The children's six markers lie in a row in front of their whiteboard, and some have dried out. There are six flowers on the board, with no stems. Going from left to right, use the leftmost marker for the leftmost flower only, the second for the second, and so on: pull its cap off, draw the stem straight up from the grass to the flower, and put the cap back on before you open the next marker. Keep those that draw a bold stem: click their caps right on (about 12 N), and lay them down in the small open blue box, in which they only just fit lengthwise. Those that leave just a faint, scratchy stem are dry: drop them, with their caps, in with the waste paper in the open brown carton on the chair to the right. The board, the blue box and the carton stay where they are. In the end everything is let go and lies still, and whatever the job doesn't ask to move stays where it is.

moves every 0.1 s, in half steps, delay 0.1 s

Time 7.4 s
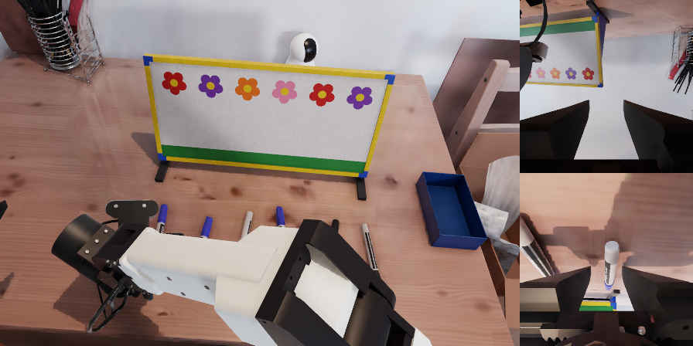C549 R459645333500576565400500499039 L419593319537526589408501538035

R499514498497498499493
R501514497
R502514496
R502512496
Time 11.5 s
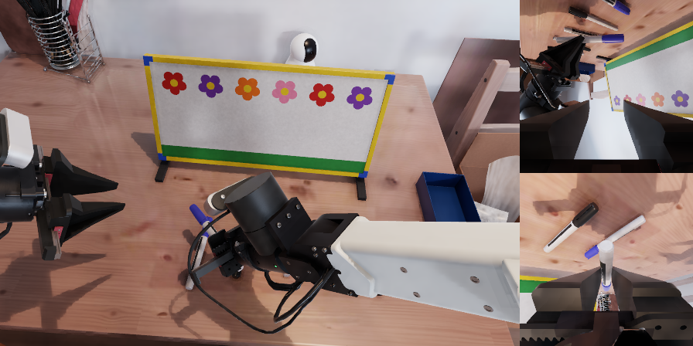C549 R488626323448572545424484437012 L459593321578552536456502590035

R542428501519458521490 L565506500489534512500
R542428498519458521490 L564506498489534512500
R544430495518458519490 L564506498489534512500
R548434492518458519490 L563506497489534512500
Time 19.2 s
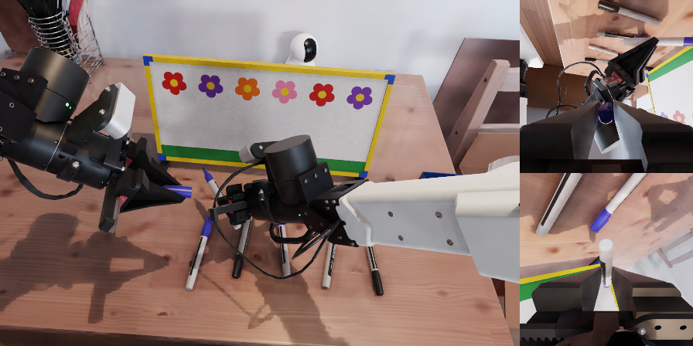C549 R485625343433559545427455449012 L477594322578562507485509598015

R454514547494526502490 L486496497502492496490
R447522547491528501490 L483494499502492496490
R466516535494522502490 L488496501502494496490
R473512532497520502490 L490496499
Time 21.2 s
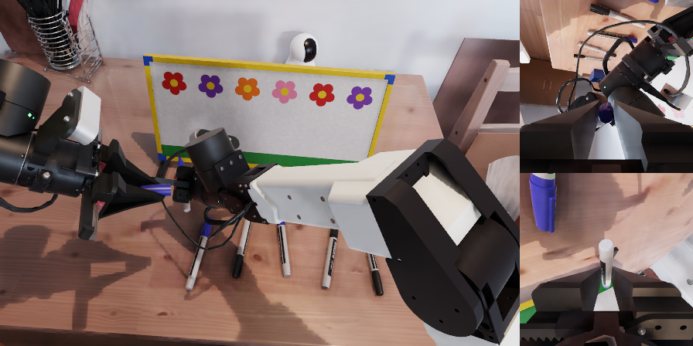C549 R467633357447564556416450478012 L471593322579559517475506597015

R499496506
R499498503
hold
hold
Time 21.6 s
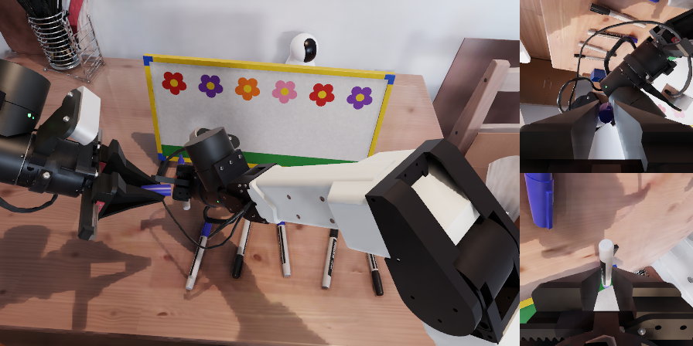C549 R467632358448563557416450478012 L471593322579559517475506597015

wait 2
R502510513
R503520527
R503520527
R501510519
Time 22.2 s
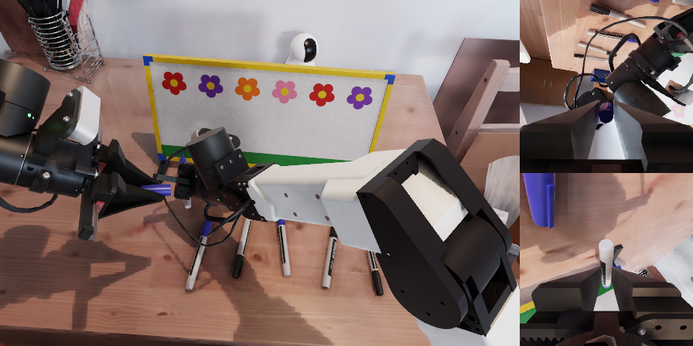C549 R468635361448563558416450480012 L471593322579559517475506597015

R498486511
R498470508
R502446513
R503428515
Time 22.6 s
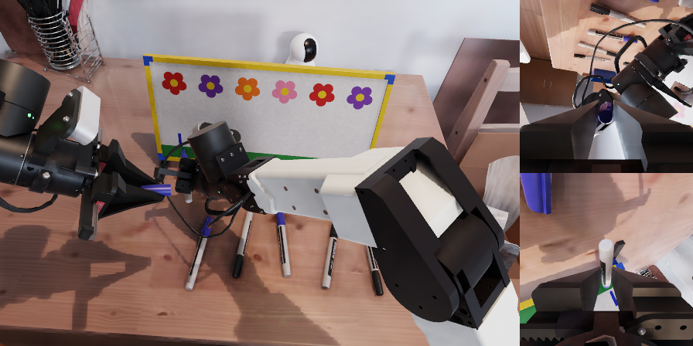C549 R467633363448563557416449480012 L471593322579559517475506597015

R504446509
R505450511
R506444513
R505452511
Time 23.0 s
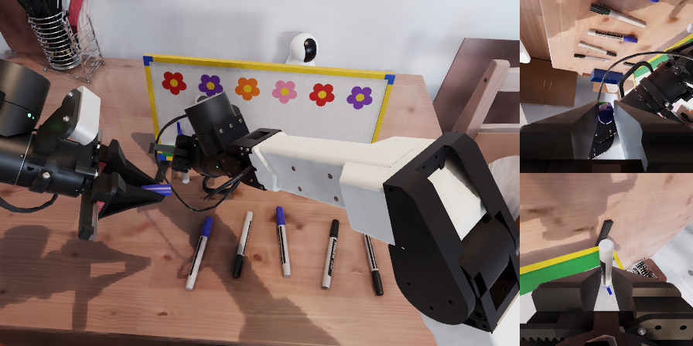C549 R467622366448563557416449479012 L471593322579559517475506597015

R507448510
R507438514
R505452511
R507456510
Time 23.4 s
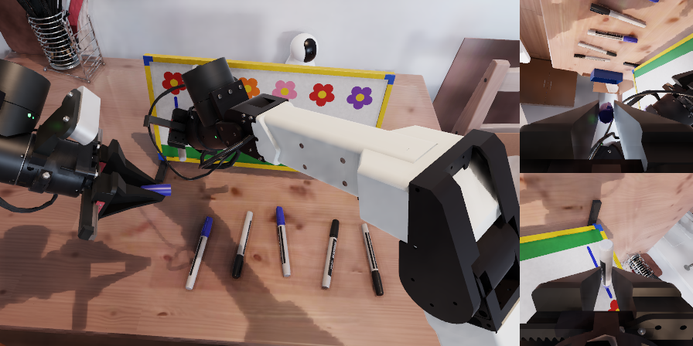C549 R467610368447562557417449479012 L471593322579559517475506597015

R508452512
R506452501
R507468488
R516488458501494494490 L510502501498504501490
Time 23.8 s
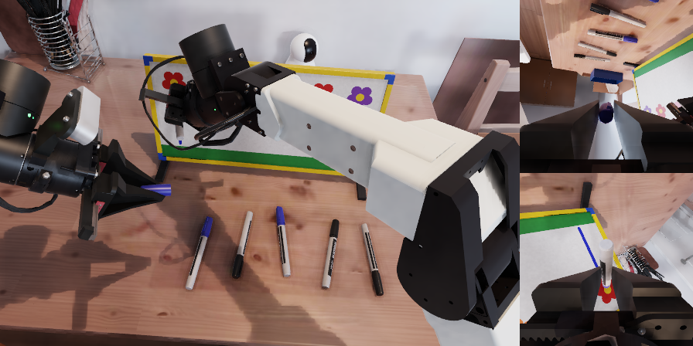C549 R467601370447562558417449479012 L471593322579559517475506597015

R524492436505486497490 L519502499497510502490
R523490441507484500490 L521502498497510502490
R531494453510480501490 L519502497497510502490
R544502454512476499490 L519502497497510502490
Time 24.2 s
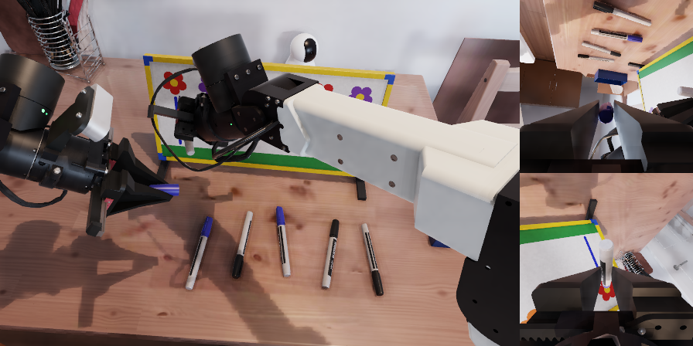C549 R472600359445562555417451473012 L474593322579560512479508597015

R554504455512472499490 L519504497498510504490
R554500455514470500490 L519504497498512504490
R552500451514470500490 L521504498498512504490
R551502450514470500490 L519506497498510504490
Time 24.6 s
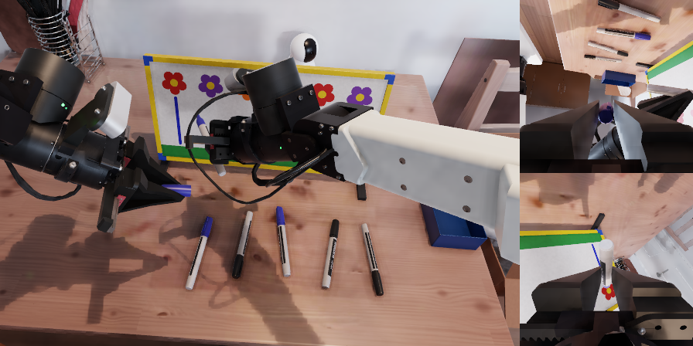C549 R484602351438560550422454458012 L477593322579561506485509598015

R551502450514468500490 L519506497496510505490
R552502448514468500490 L521506498496510505490
R547500452514470500490 L518506498496510505490
R547502452516466502490 L522506497496512505490
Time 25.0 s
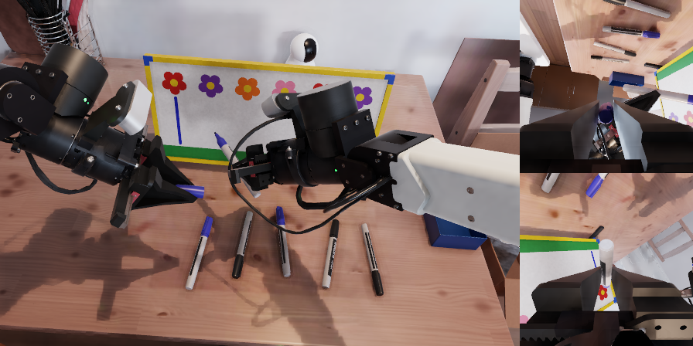C549 R494603341430557543430458442012 L481594322578562500491511599015

R551504450517460501490 L525506498497514507490
R553504446519456499490 L528508496497516507490
R552504441518454498490 L527510497496516508490
R553506438518454498490 L527510497496516508490
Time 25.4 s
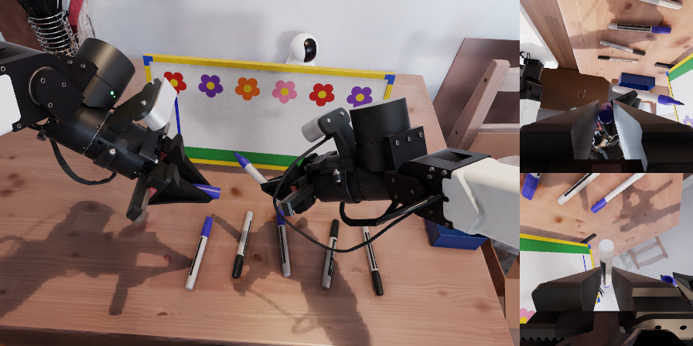C549 R505604333422553532445465424012 L487594322577564492500513599015

R549508441516458499490 L524510496496514508490
R531504456510468501490 L515508497496510505490
R525502462508472502490 L512508497498508504490
R524500465508474502490 L512506497498508504490
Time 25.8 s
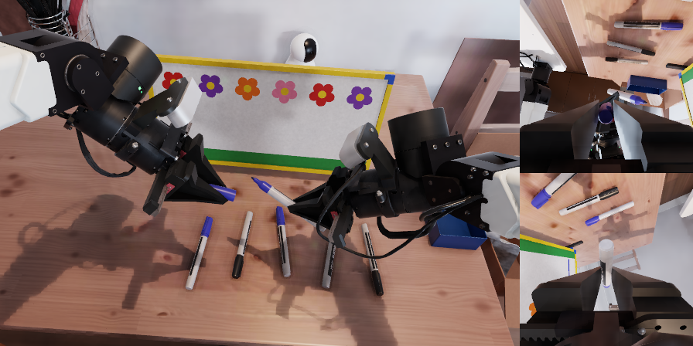C549 R514606325417553520461473412012 L491595322574565485507516599015

R523498466508476502490 L512506497498508504490
R518496469507480503490 L509506496498506504490
R514494474505484504490 L507506496498506504490
R509492477505484504490 L509508496498504504490
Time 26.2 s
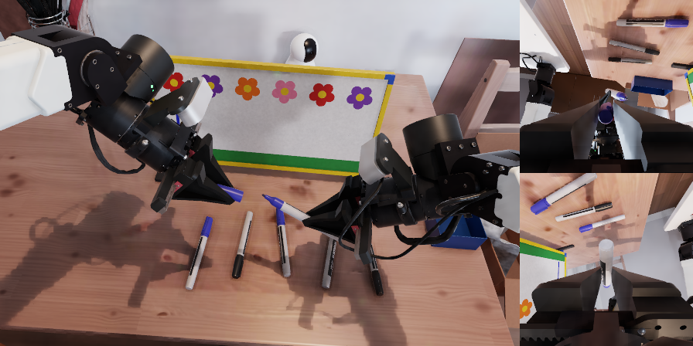C549 R518607321416553513471477407012 L493595322573565481510517598015

R504490478505484504490 L511510495
R503488476505484504490 L514510496
R503490476503484505490 L513510498499502503490
R504490478503484505490 L513512498
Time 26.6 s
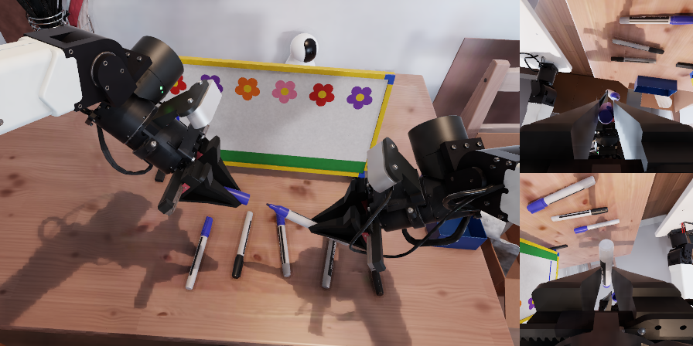C549 R520607318416553508479481404012 L496596321573566479512517598015

R502490482502488506490 L509508499
R498490487502492506490 L504506499
R496490491499496506490 L501506502
R497490492499498506490 L501506502
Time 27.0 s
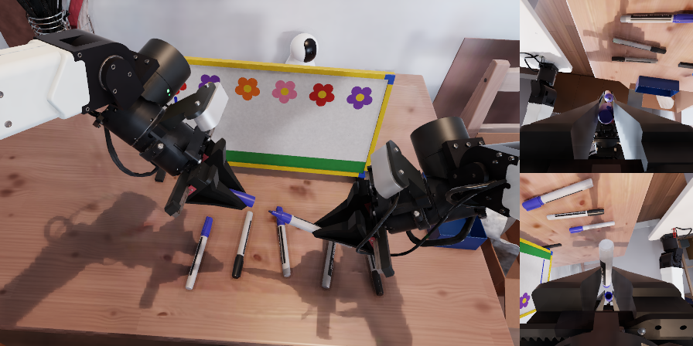C549 R521607317415553505484483403012 L497596321573565479512518598015

R496490491499498506490 L500506500
R496490491499498506490 L500506500
R497494492 L500504500
R498498494
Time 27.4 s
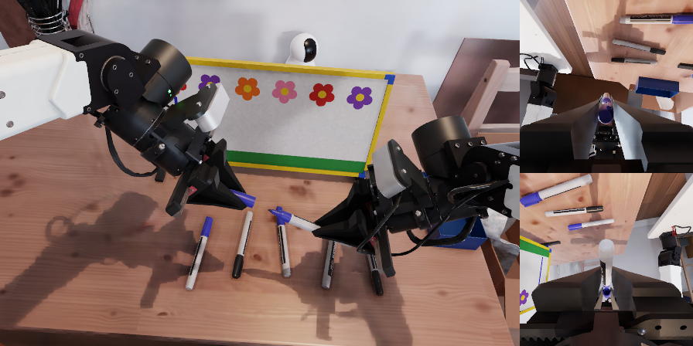C549 R521606316415552504485483403012 L497597321572566479512518598015

hold
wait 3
R498500501 L502502499
R496498501 L506502498
R489496502 L511504498
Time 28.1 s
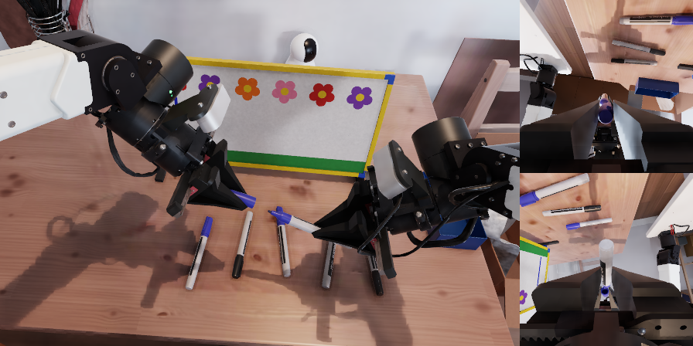C549 R520606316414551504485482403012 L497597321572566479512518598015

R486494504 L513506498
R490494507 L509504499
R491494508 L509506499
R487492509 L512506497
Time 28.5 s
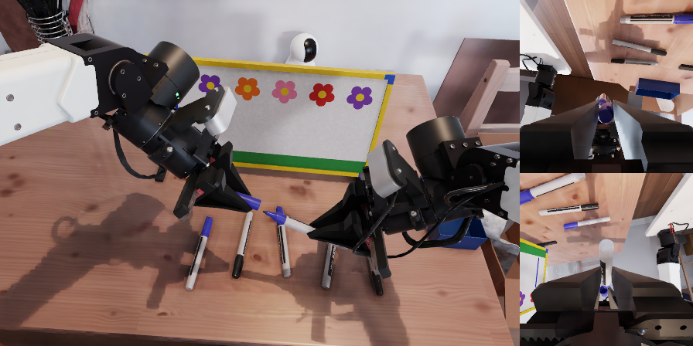C549 R519605316414551503485481403012 L499598321571567479512518598015

R481490508 L519504497
R482492505 L519502499
R489494505 L512500504
R495496503 L506498506
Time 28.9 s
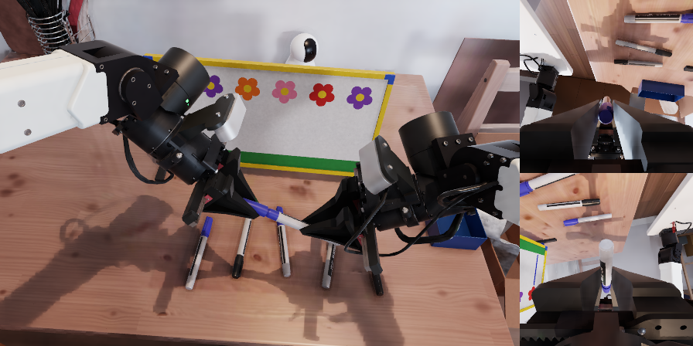C549 R516604316414551504485482403012 L501599319571567478513519597015

R495494503 L506498506
R497494502 L506496506
R497494502 L506496506
R495494503 L506496506
R496494501 L505496504
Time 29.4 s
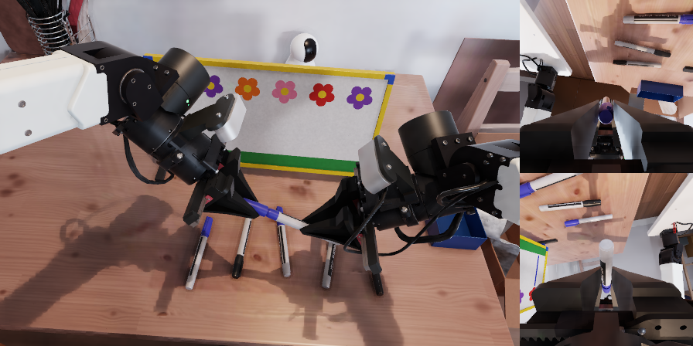C549 R516605317415552504485483403012 L501599320571567478512519597015

R496496501 L504496502
R498496501 L506498501
R497496499 L504498499
R497496499 L504498499
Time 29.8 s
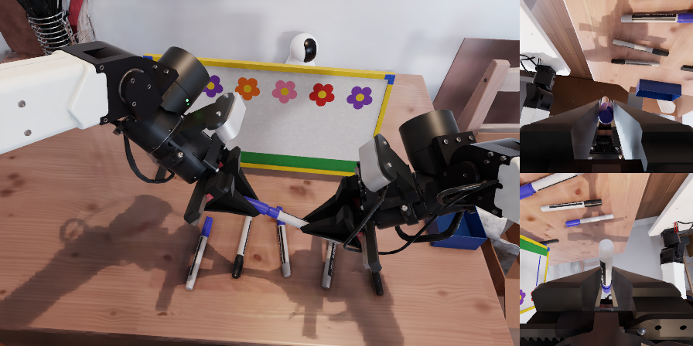C549 R517604317415552504484482403012 L501599320571567479512518598015

R497496499
R497496499
R497496499
R497498499
hold
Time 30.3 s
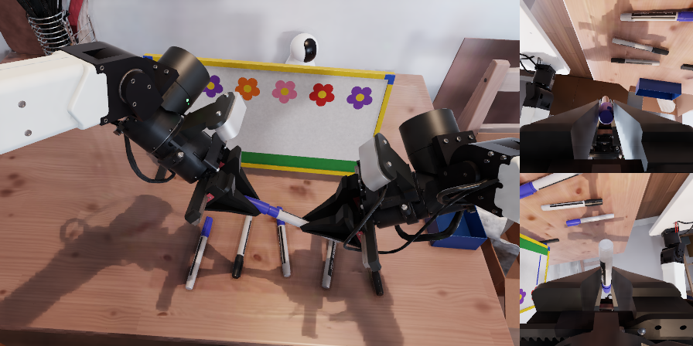C549 R516604317414551504484483403012 L502599320572566479512518598015

R503504498 L494502502
R503504498 L494502502
R491494497499496503490 L505502497500502500490
R479484494501494509490 L513502491499504498490
R477474494503492512490 L518500488498506497490
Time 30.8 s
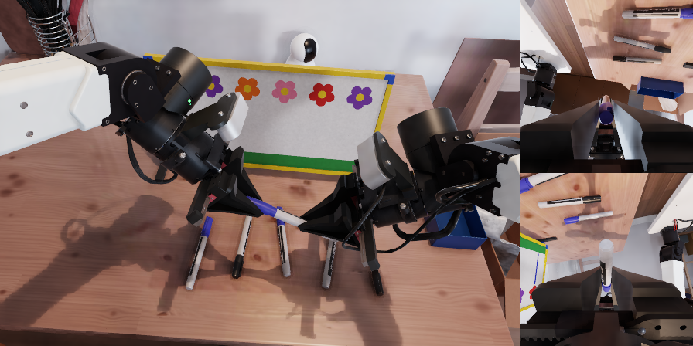C549 R516604317414551504485482403012 L503599320572566478513518598015

R471466493507490517490 L523498484498508494490
R467458491507486522490 L526496481497508492490
R465452490508484523490 L529494478496510491490
R466452489508484523490 L529494478497510492490
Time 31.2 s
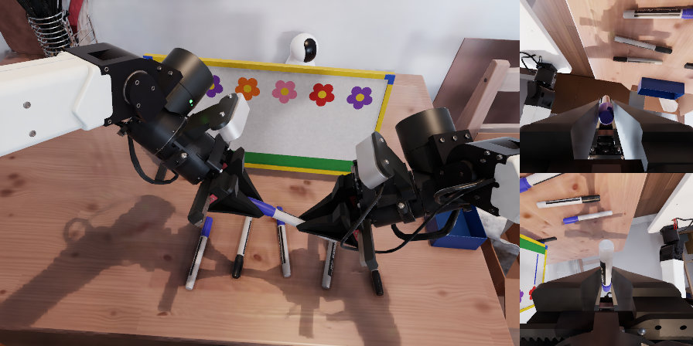C549 R515604317414551503485481403012 L503599320572566478513519597015

R466452489508486523490 L527494480498510489490
R476464492507490517490 L522494486500506493490
R483478497505492511490 L513496491501504494490
R483478497505492511490 L513496491501504497490
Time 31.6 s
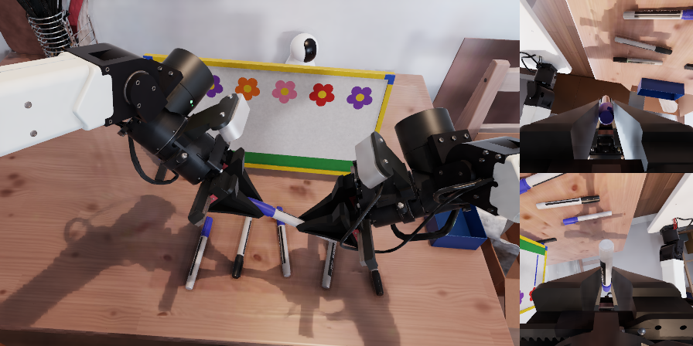C549 R515604317414551503485480403012 L503599320572566478513519597015

R491484497504494507490 L508498494
R496492498504498502490 L503498498502502499490
R500498500503498501490 L500500500503500501490
R503502501503500498490 L497500502
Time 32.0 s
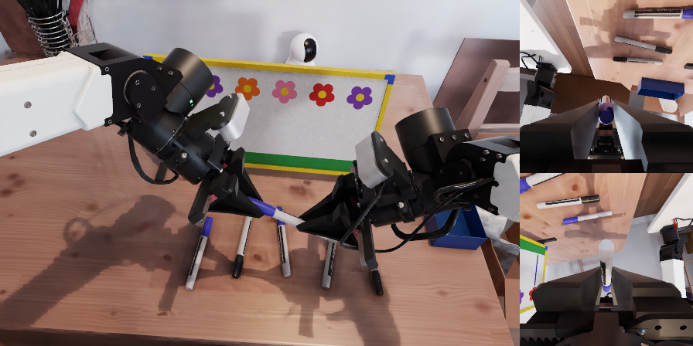C549 R515604317414551503485481403012 L503599320572566478513519597015

R506506501502500496490 L493502504504500502490
R511510502501502494490 L490502507503498505490
R514514503500504493490 L488502508503498505490
R516518502501504490490 L485502510504496507490
R514518503501504490490 L485504510504496507490
R514518503501504490490 L485504510504496507490
R514518503501504490490 L487504509503496505490
R514518503501504490490 L487504509503496505490
R514518503501504490490 L487504509503498505490
R514520503499504491490 L487504506502498506490
R514518503498504489490 L489504505502498506490
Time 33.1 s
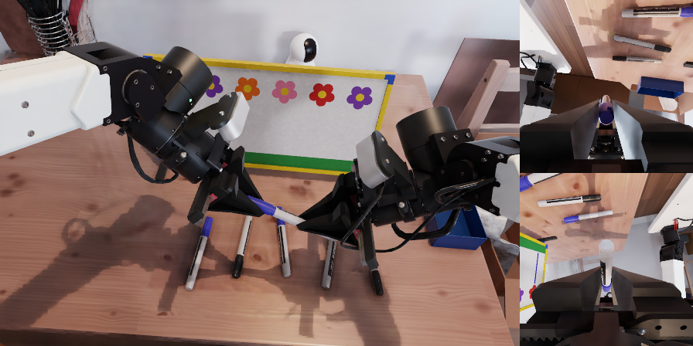C549 R515603317414551504485482403012 L503598320572566478513518598015

R513518501498504489490 L490504507
R513518501498504489490 L490504507
R513516501497504492490 L492504506
R513516501497504492490 L492506506
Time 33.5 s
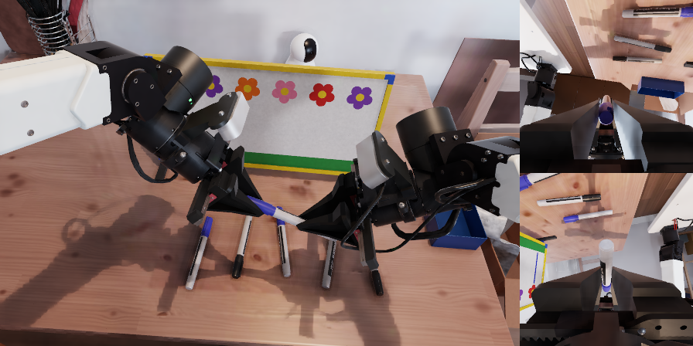C549 R515603317414550504485482403012 L503598320572566478513518598015

R513516501496504491490 L492506506
R513516501496504491490 L492504506
R513516501496504491490 L492504506
R513518501496504491490 L492506506
R513516501497504492490 L492506506
R513516501497504492490 L492504506
R504508499498502497490 L498504501499498503490
R496498498500500500490 L505504497500500500490
R496498498 L503504498500500500516
L502502499500500500516
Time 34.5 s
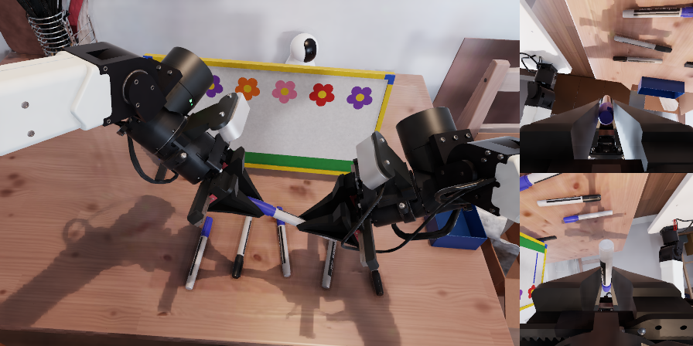C549 R515603317414551504485483403012 L503599320572566478513518598016

L503502498498500501512
R492490503 L511498488
R492488503502498506490 L511498488496504498500
R492490503502498506490 L509498489496504498500
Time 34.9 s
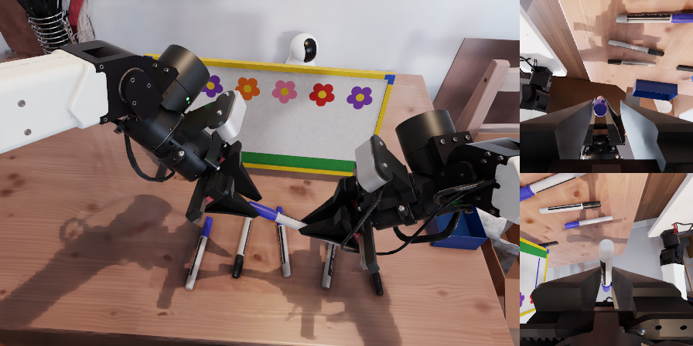C549 R516605317415553504484481403012 L502599321571568481511516598029

R492490503 L506500491
R514500500 L489494495496502498505
R536508496 L474488501499502498505
R557512506496514493490 L460486505501498497500
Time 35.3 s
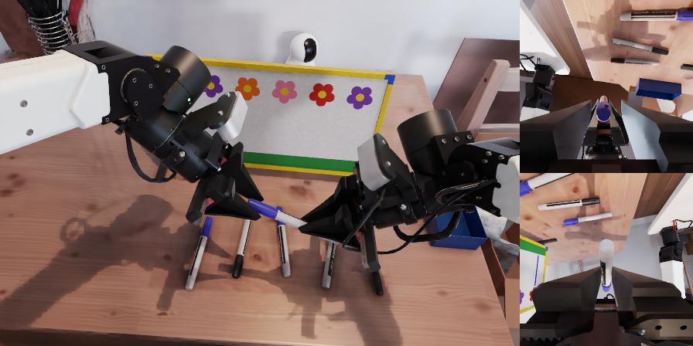C549 R517604317414551504485481403012 L501599321571567479512518598032

R565512514491526487490 L459482503502494496500
R572514524488534482490 L460484501502492496500
R574516525483538482490 L460486501503492498500
R574516525483540482490 L459486503503492498500
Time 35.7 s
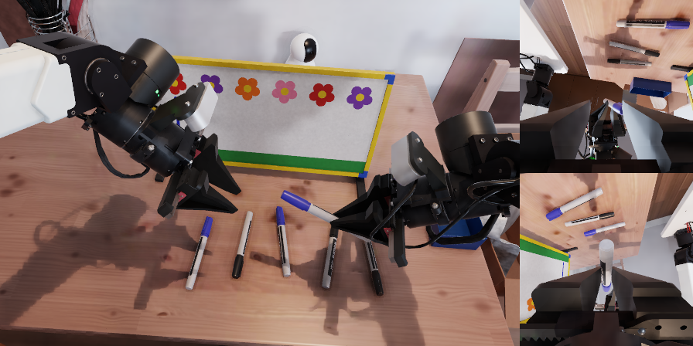C549 R529606320419557515468479408012 L494596322573566484507516598034

R574514525483540482490 L459486503502492496500
R575514527482538481490 L460486501502492496500
R577512528485538481490 L460486501502492496500
R575514527485540481490 L476490499503496498500
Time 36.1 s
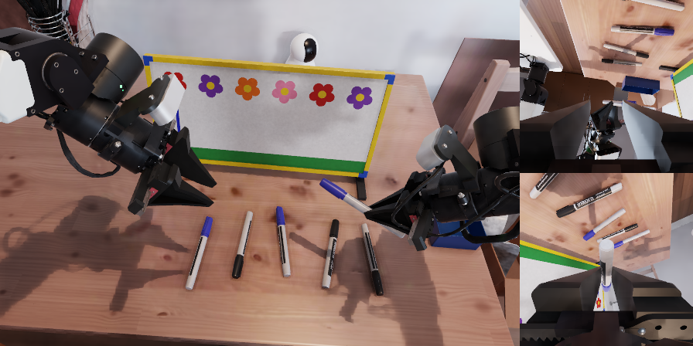C549 R543608326431567527444475421012 L486593323575565489501514599034

R577516526485540481490 L489496498
R578516527485540481490 L498500497
R578518527485540481490
R577520526485540481490
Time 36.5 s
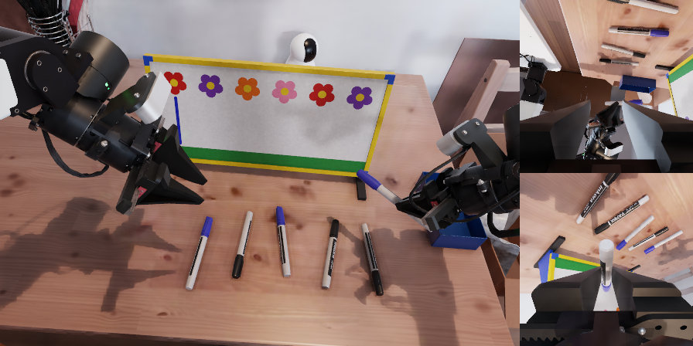C549 R557610331447577536424476440012 L484593323575565491500513599034

R577520526485540481490
R578520527485540481490
R580520526485540481490
R579522524485542481490
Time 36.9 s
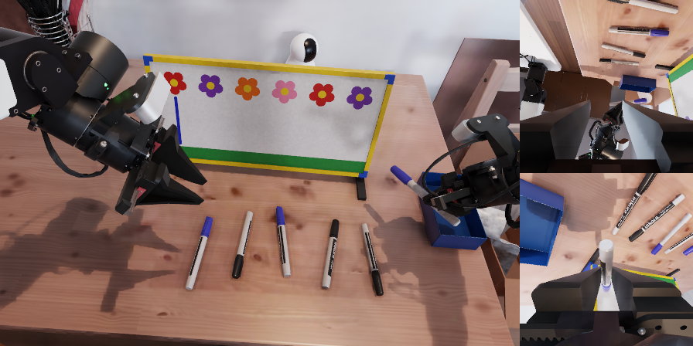C549 R570614336466585540409481462012 L484593323576565491501513599034

R579524524485542481490
R580522526485540481490
R582522525487540480490
R579524522487542480490
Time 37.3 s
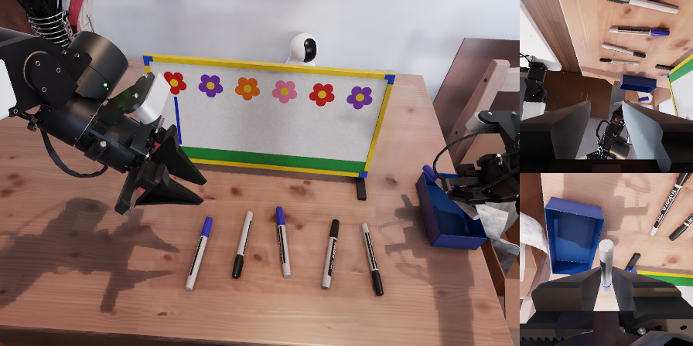C549 R584618341485592537401489487012 L483593323576565491501513599034

R579526522485542481490
R559538516490530485490
R536554507493516490490
R518562505498508494490
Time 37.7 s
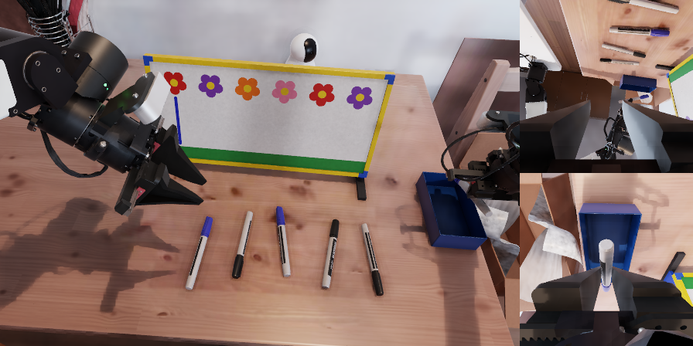C549 R595624345500595532400498508012 L483593322576565491501513599034

R513558506499504496490
R512536507
R512522514
R512520518
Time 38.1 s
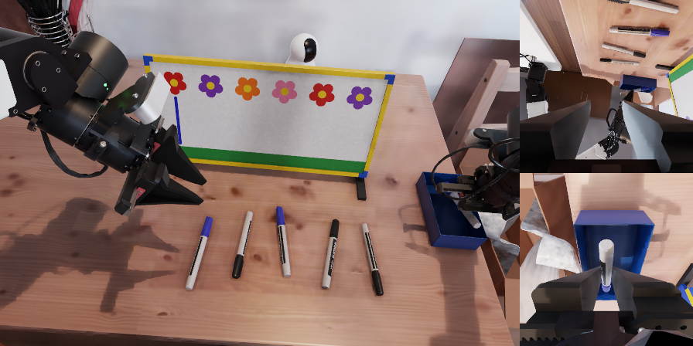C549 R596634346501595531400498509012 L483593322576565491501513599034

R511524512513502494490
R509520506523502494490
R509516503526502495490
R511508505517502496490
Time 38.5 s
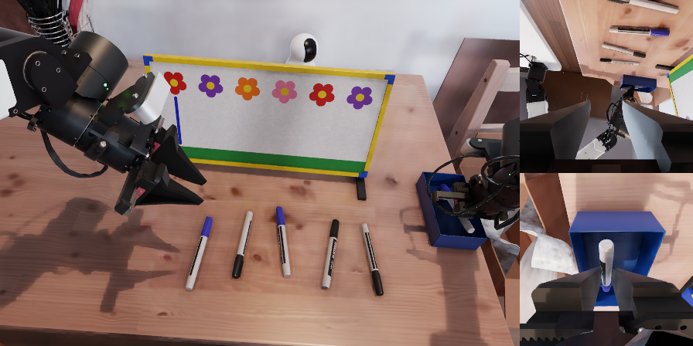C549 R596638347502592538400498510012 L483593322576565491501513599034

R509506506516502494490
R507510503517502496490
R507514500518502495490
R508512502521502496490
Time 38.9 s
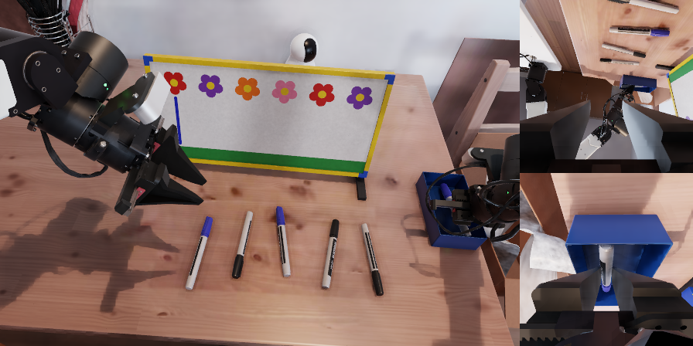C549 R596640347503588547401498510012 L483593322576565491501513599034

R508506504517500496490
R509500506509500496490
R508498504
R507500500
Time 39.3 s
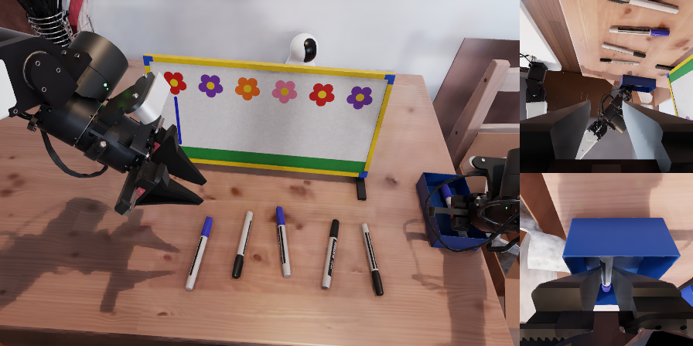C549 R596641348504584554400498510012 L483593322576565491501513599034

R506502498
R506502498
R506502498
R504502499
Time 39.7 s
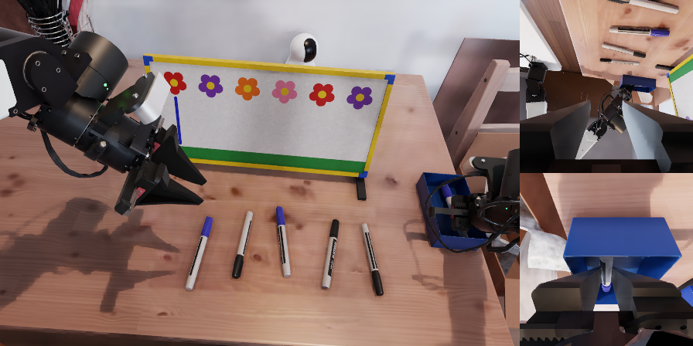C549 R596641348504584555400498509012 L483593322576565491501513599034

hold
hold
hold
hold
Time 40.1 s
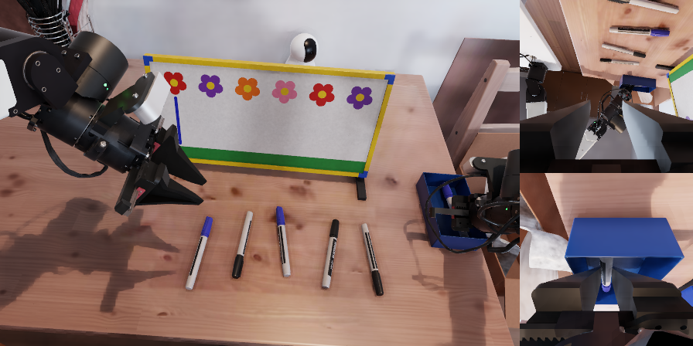C549 R597642348504584555400499510012 L483593322576565491501513599034

R500500500500500500514
R500500500500500500511
R500500500500500500508
hold
hold
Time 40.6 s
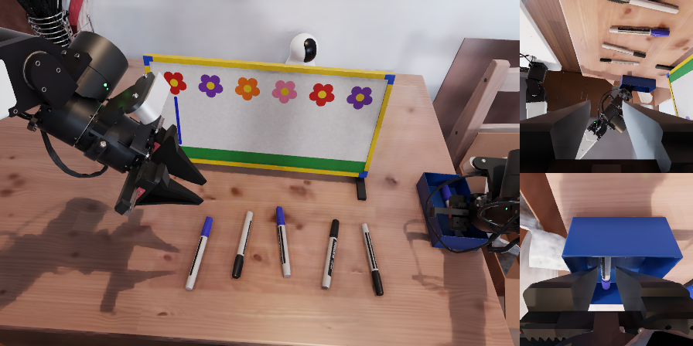C549 R597641348505583555400499510022 L483593322576565491501513599034

hold
R499470496 L487500499501492497500
R500440493 L476500499504484495500
R501438497 L478498503507484496500
R486444490 L477496506507484496500
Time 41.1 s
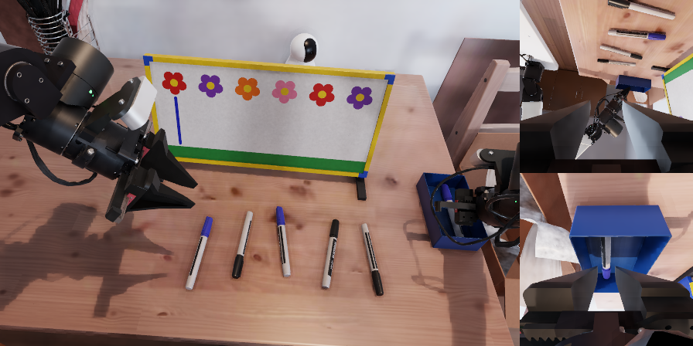C549 R597634347505583556400499510022 L480593322577564496495512599034

R472444480498502501500 L472498504506480494500
R473450484 L476498504504484495500
R459472482503504501510 L480498506507486496500
R442490474503506501510 L479500504507484496500
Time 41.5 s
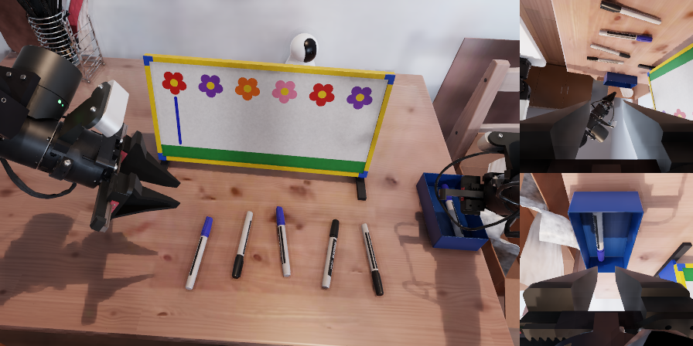C549 R593625345506583556400500510024 L475593321579562506485509598034

R428492471504506502505 L476498504507482496500
R431490476506508501507 L474498505507482496500
R432492478507508500506 L473498506507482496500
R432494478507508500500 L474498505507484496500
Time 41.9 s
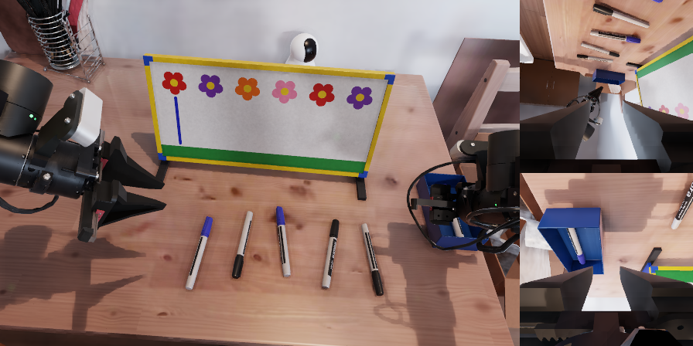C549 R579624339507582557401500511035 L470593321579559517475506597034

R431494483506508501500 L474498505507484496500
R430494484506506501500 L474498505506482494500
R431496483506506501500 L474496505506482494500
R431498483504508502500 L474496505506484494500
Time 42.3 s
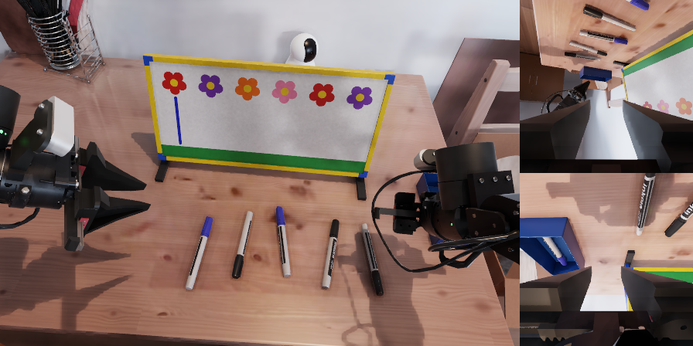C549 R565623335508580560401500512036 L465593321578556527465504594034

R429498487503508501500 L474496505507484496500
R429500487503506501500 L476496504507484496500
R431498490503506501500 L473496503507482496500
R430496492503506501500 L472498504507482496500
